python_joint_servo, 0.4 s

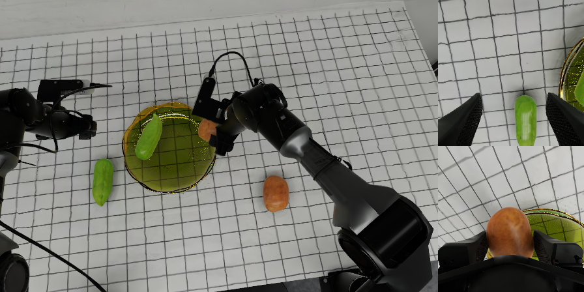R joints 29 116 -98 8 59 -40, 401 -40 125, 23 24 -94, -91 40 -12, 62. L joints 3 109 -95 -4 67 10, 434 294 137, 22 -3 -98, -12 -99 0, 66. Camera 145 -3 751, 32 -4 -95, -13 -99 0
right.servo_j([0.509, 2.024, -1.709, 0.135, 1.038, -0.697])
right.gripper.move(0.062)
left.servo_j([0.051, 1.904, -1.666, -0.066, 1.170, 0.176])
left.gripper.move(0.066)

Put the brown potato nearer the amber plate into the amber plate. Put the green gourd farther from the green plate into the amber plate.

right.servo_j([0.626, 2.089, -1.798, 0.109, 1.041, -0.593])
right.gripper.move(0.033)
